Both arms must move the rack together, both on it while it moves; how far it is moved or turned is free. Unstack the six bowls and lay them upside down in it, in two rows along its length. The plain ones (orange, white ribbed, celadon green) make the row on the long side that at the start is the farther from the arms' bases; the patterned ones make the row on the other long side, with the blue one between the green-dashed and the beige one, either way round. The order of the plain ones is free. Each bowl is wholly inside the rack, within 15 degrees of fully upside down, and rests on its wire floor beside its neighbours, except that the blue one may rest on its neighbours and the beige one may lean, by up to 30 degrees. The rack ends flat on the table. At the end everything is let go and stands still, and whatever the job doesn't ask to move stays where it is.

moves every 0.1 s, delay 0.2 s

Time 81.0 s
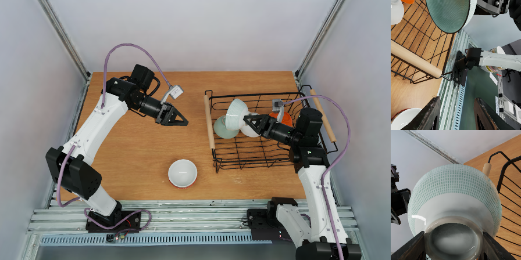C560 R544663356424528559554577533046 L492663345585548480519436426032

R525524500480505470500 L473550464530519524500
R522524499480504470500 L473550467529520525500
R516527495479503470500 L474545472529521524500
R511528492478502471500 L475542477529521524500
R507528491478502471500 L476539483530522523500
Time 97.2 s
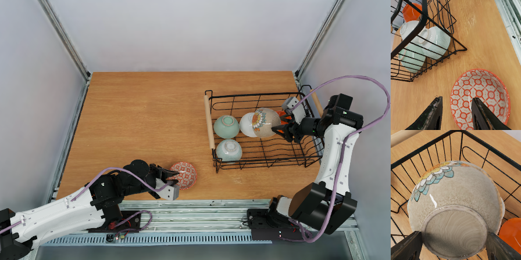C560 R575678358445570546562497579056 L484700316573559534484563424028

R546530487483475469500 L474525490495494536500
R543527486482474471500 L477520492495495534500
R541526485481473473500 L479516494495496533500
R533522485481473477500 L484514497496497530500
R527518487482474481500 L489510498496498527500
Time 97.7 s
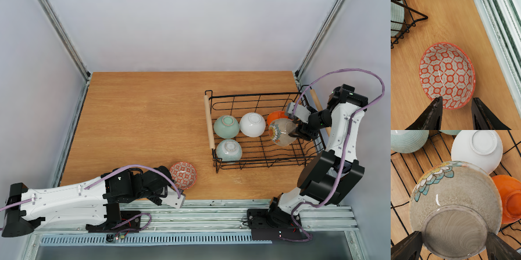C560 R594691360469592522536490593056 L480708312540586530462546420028

R516512488485479487500 L492508499497498521500
R509507487487485492500 L493506499497498516500
R503500484490491496500 L491504499498498510500
R500496485492494498500 L490503498499498507500
R498495484493496500500 L490503498499499505500
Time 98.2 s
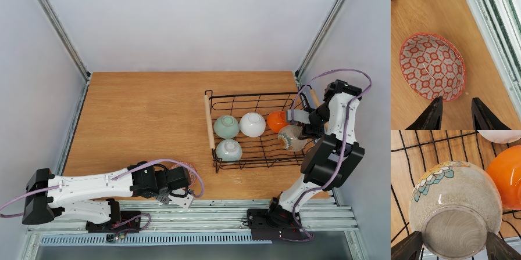C560 R602698361484598506514497599056 L481710312519594528454534418028

R496494485493497501500 L491502498499499504500
R495494485493498501500 L492502499499499504500
R495494485493498502500 L492502499499499503500
R495496486493498502500 L494502499500499503500
R495498487494499502500 L496501499
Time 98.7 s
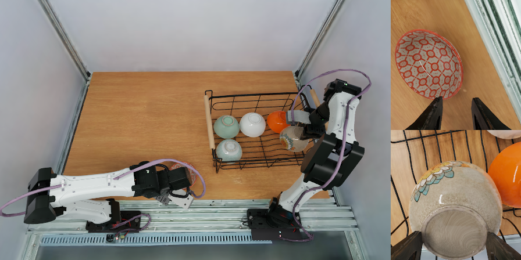C560 R603698360486599504511497599056 L479710312517595527453532418028

R496500489494500502500 L497501500
R497500492496500502500
R498500496
hold
hold
